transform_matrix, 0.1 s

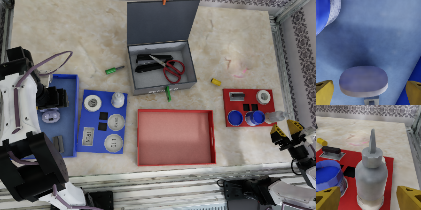R 235 -446 80, 95 24 -21, 25 -97 1, 59. L 327 410 62, -11 -6 -99, 11 -99 5, 75. Camera 153 202 860, 20 -19 -96, -5 -98 19
right matrix: 0.197 0.250 0.948 0.235 0.063 -0.968 0.242 -0.446 0.978 0.012 -0.207 0.080; gripper: 0.059
left matrix: 0.988 0.108 -0.108 0.327 0.103 -0.993 -0.057 0.410 -0.113 0.045 -0.993 0.062; gripper: 0.075

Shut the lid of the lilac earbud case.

right matrix: 0.196 0.251 0.948 0.235 0.063 -0.968 0.244 -0.446 0.979 0.012 -0.205 0.080; gripper: 0.060
left matrix: 0.977 0.116 -0.179 0.318 0.114 -0.993 -0.023 0.414 -0.180 0.002 -0.984 0.043; gripper: 0.076
